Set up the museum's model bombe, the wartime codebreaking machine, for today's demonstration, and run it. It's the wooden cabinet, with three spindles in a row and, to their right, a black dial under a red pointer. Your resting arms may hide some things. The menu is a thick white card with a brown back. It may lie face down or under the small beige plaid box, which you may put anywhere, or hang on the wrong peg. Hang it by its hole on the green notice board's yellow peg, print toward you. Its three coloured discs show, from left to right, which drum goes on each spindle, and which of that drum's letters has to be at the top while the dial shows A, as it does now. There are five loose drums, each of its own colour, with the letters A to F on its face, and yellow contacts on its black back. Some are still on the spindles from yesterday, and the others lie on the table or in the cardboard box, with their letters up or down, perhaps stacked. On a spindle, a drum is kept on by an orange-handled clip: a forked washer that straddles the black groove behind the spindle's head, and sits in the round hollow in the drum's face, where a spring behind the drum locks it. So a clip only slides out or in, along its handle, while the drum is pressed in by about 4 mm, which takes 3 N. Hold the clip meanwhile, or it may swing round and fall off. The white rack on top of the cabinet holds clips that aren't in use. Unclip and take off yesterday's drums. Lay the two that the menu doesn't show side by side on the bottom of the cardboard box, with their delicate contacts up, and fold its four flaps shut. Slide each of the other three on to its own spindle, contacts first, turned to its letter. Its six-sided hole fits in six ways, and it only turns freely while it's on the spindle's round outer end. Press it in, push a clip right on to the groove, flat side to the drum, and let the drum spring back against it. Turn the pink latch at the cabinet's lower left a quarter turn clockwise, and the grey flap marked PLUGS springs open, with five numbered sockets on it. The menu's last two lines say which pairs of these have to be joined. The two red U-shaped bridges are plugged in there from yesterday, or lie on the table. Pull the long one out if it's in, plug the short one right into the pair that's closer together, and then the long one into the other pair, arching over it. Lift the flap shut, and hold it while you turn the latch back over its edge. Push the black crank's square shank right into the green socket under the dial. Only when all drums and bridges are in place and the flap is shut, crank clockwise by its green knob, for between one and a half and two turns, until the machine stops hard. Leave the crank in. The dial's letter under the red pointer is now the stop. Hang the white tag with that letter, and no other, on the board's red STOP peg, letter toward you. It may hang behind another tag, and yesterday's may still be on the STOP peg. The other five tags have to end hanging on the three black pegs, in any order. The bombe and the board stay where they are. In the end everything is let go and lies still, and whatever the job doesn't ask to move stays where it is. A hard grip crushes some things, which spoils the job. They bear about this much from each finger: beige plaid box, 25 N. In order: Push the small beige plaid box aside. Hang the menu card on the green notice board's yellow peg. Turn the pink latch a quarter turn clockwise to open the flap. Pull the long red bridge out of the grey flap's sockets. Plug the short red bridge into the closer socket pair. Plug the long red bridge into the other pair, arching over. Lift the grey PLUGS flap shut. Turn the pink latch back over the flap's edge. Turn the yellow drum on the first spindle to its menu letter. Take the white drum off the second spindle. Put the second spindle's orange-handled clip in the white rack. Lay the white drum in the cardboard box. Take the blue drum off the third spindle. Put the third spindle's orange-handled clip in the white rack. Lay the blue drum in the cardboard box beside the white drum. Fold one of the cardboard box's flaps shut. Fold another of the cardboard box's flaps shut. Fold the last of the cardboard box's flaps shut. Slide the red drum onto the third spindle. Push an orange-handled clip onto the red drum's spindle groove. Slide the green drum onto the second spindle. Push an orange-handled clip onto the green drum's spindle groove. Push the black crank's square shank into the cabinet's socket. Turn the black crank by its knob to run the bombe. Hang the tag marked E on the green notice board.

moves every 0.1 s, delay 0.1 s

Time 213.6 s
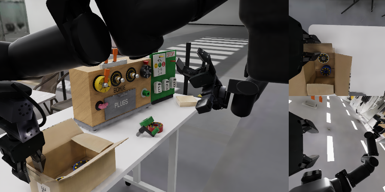C520 R535535452439422486571453447079e628546492 L428599376495598518554487583030e494505348

L504497505486501510500
L504498505486501509500
L504499505486501509500
L504499506485501510500
L504500506485501510500
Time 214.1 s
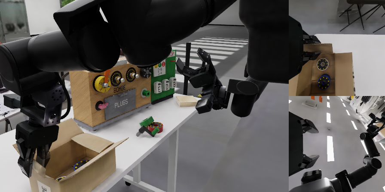C520 R535535452439422486571453447079e628546492 L428597376476597489554522581027e497509346

L504501506486500509500
L505501506486500509500
L505501507486500509500
L505502507485500509500
L504503506489501507527
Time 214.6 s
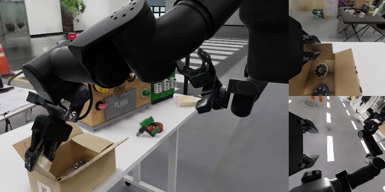C520 R535535452439422486571453447079e628546492 L429595378459583462546555570027e500517351

L504503505493501505527e501505507
L504501505496500502519
L504499507499500500506
L504497510
L507497513
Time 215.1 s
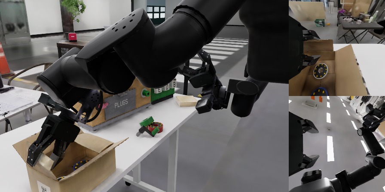C520 R535535452439422486571453447079e628546492 L431595380454576455543564564053e501520355

L509502515
L510505515e500502504
L511509516e499502505
L511512515
L511515513
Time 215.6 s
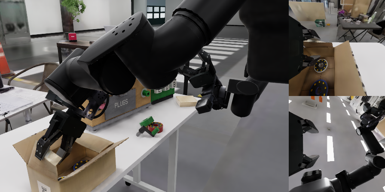C520 R535535452439422486571453447079e628546492 L434596386453576454542564564056e501522357

L510516512
L510520511
L508519507
L506516505
L504515504
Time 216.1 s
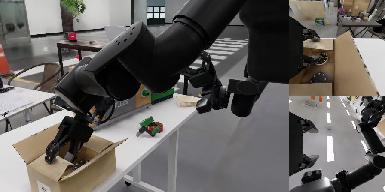C520 R535535452439422486571453447079e628546492 L437603391454576455542564564056e502525361

L505506504
L506498505
L510484510
L513471513
L507460510
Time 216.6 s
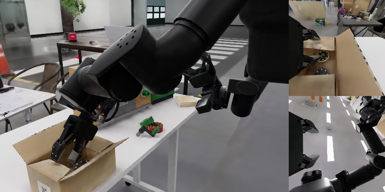C520 R535535452439422486571453447079e628546492 L441600394455576454543564564056e502525361

L502454504
L492466495498501503500
L493482494498501503500e487476493
L497494497
hold
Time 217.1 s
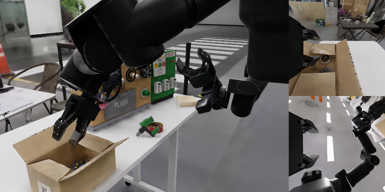C520 R535535452439422486571453447079e628546492 L442587395454577455543563564056e494511355

hold
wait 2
L496494505500507496500
L493487508500514491500
L488483508500515491500
L487484508500515492500
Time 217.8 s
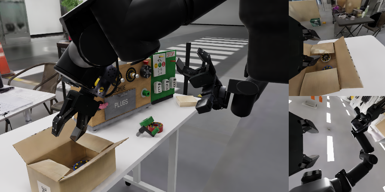C520 R535535452439422486571453447079e628546492 L441584398456581462557559558056e492508356

L488487509500515491500e488480508
L489488510501515491500e488478508
L487487508500516492500
L488488509500516492500
L491491512500516491500
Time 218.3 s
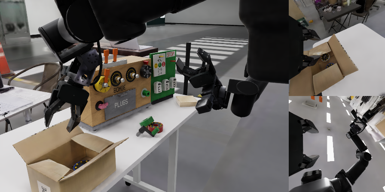C520 R535535452439422486571453447079e628546492 L436580402462589474581545538056e487499360

L492492512501517491500e490470504
L491493510500517491500e491466502
L487492506499517492500
L488495508500517492500
L490498507500516492500
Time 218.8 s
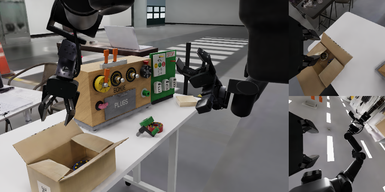C520 R535535452439422486571453447079e628546492 L433578408473595486595528511056e483487361

L490500506499516492500
L489501506499516491500
L489503506499515491500
L488504506500515492500
L489506507500515491500
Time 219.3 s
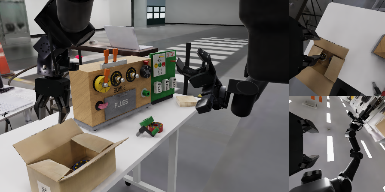C520 R535535452439422486571453447079e628546492 L429579413488599493598511482056e482481365

L489508505499515491500
L489510506499516491500
L491513505499515491500
L491517505499514492500
L493521504500513492500
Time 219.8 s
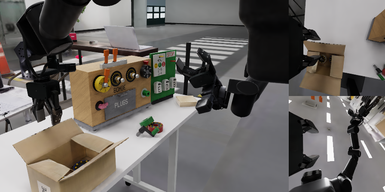C520 R535535452439422486571453447079e628546492 L425583417504600495588494454056e481485374

L497529501499507495500
L500535497
L504528498499501499495
L503518498500500500495
L501508500500500500490
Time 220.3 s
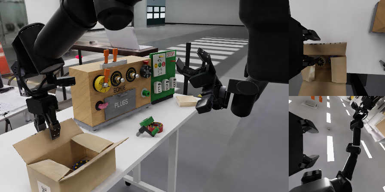C520 R535535452439422486571453447079e628546492 L424596417509599494583489445053e482496384

L501504500500500500490
L501500500504500506490
L502498499508500511490
L504493496509500513490
L504492496510500515493
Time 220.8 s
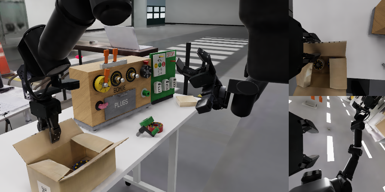C520 R535535452439422486571453447079e628546492 L424597417497600501584503445038e482493375

L506493497510500515500e508492453
L507494496510500515500e511498457
L508496496511500514500
L509498495510500514500
L509499494510500514500
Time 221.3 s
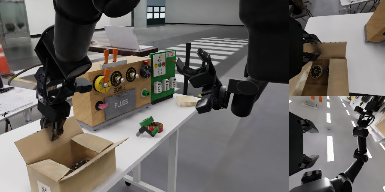C520 R535535452439422486571453447079e628546492 L425593417468593520577538449034e486489355

L509500494510500514500
L508501494506500509515
L507503495502500504515
L505500496501500502510
L505497496
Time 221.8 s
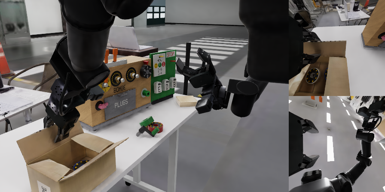C520 R535535452439422486571453447079e628546492 L428592415452582531569557455046e490489346

L507496494
L508496493
L512498490
L516501488
L517505487
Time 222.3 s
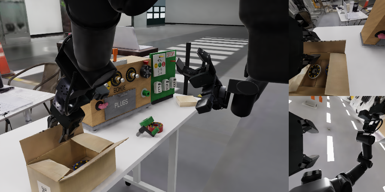C520 R535535452439422486571453447079e628546492 L433590412452582531568557455047e493488341

L518509487
L517513487
L517515487
L514517489
L513520490
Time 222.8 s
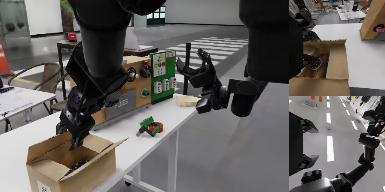C520 R535535452439422486571453447079e628546492 L440595407452582532568558455048e495488338

L511521492
L509522493
L506518495
L504515497
L504506497
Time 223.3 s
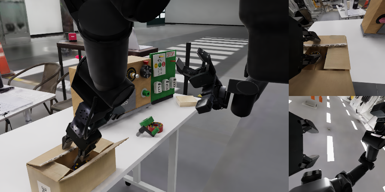C520 R535535452439422486571453447079e628546492 L444603404452582531568558455048e495491339

L505499496
L509482493
L512468491
L507456494
L501450497
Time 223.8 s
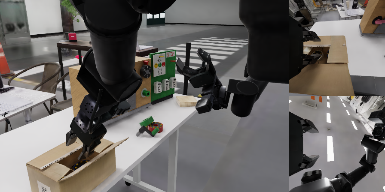C520 R535535452439422486571453447079e628546492 L449596401453583531569556454048e498488333

L496466501
L496487502
hold
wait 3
L513483491497500496500
L526467482494500492500
